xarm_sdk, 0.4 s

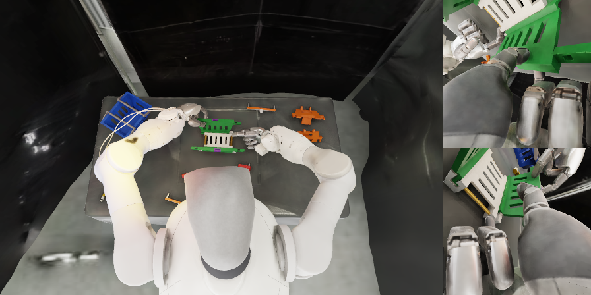R 491 -72 51, -8 98 -21, -32 17 93, 58, tips -55 -61 201, -52 -130 201, -25 -77 96, -5 -80 91, 13 -87 82. L 561 65 87, -11 -50 -86, 99 -4 -10, 14, tips -42 83 193, -42 107 193, -25 77 98, -4 79 93, 14 85 83. Camera 47 2 1210, 32 -1 -95, -3 -100 0
right.set_servo_cartesian([491.3, -72.0, 51.1, 102.5, 17.1, -171.7])
right.set_gripper_position(518)
right.move_thumb(-55.3, -60.5, 200.7)
right.move_index(-52.4, -130.1, 201.3)
right.move_middle(-25.5, -77.5, 96.4)
right.move_ring(-5.3, -80.4, 90.8)
right.move_little(12.9, -86.6, 81.5)
left.set_servo_cartesian([560.7, 65.2, 87.3, -173.3, 29.9, 90.8])
left.set_gripper_position(131)
left.move_thumb(-42.0, 83.3, 192.7)
left.move_index(-41.9, 106.9, 193.1)
left.move_middle(-25.3, 77.1, 98.0)
left.move_ring(-4.1, 79.2, 93.2)
left.move_little(14.4, 84.7, 82.5)

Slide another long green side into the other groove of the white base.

right.set_servo_cartesian([491.1, -72.1, 51.3, 102.4, 17.2, -171.8])
right.set_gripper_position(540)
right.move_thumb(-55.2, -60.8, 200.7)
right.move_index(-52.1, -129.5, 201.3)
left.set_servo_cartesian([559.7, 58.4, 87.2, -173.2, 30.0, 90.8])
left.set_gripper_position(0)
left.move_thumb(-42.3, 82.9, 192.9)
left.move_index(-41.9, 107.0, 193.1)
